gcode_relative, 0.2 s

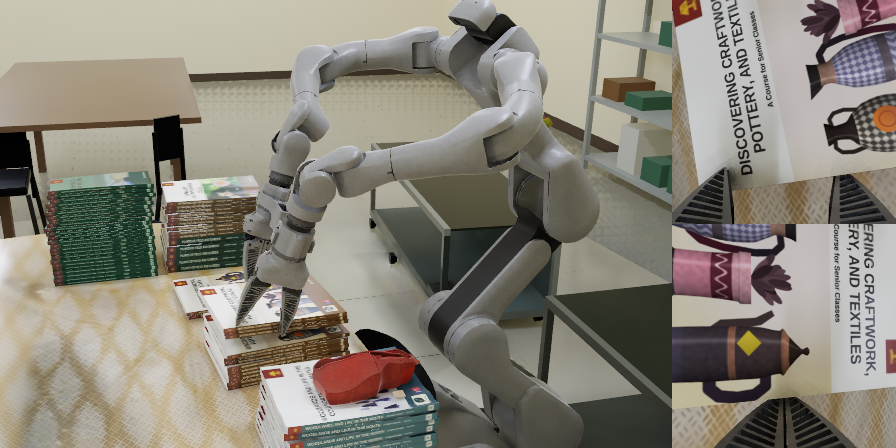R 585 25 127, 35 10 -93, 93 4 35, 0. L 619 250 138, 29 -20 -93, -93 15 -33, 85. Camera 977 1686 893, -32 -88 -34, -94 34 0

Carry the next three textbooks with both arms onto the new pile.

T1 G91 G1 X1.6 Y-23.0 Z12.9 A0.2 B-0.5 C0.2 S0.0
T2 G91 G1 X0.0 Y-25.6 Z10.5 A0.4 B0.2 C-0.2 S85.3
